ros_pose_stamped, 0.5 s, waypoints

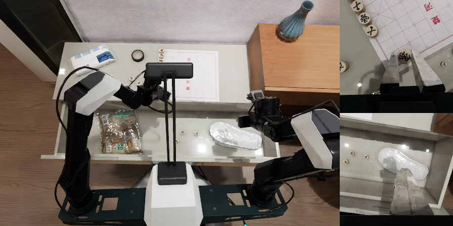R 236 -318 371, 48 4 -88, 9 -100 0, 0. L 389 18 337, 53 -35 -77, -55 -84 1, 23. Camera -27 -2 1230, 32 0 -95, -4 -100 -1
right_pose: {position: {x: 0.2359, y: -0.3184, z: 0.3709}, orientation: {x: -0.968, y: -0.043, z: -0.246, w: 0.010}}
right_gripper: {position: 0.0000}
left_pose: {position: {x: 0.3887, y: 0.0180, z: 0.3370}, orientation: {x: 0.901, y: -0.267, z: 0.326, w: 0.100}}
left_gripper: {position: 0.0234}

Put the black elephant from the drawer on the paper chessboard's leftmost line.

right_pose: {position: {x: 0.2362, y: -0.3182, z: 0.3710}, orientation: {x: -0.968, y: -0.043, z: -0.247, w: 0.010}}
left_pose: {position: {x: 0.4304, y: 0.0401, z: 0.3321}, orientation: {x: 0.912, y: -0.222, z: 0.335, w: 0.081}}
left_gripper: {position: 0.0133}
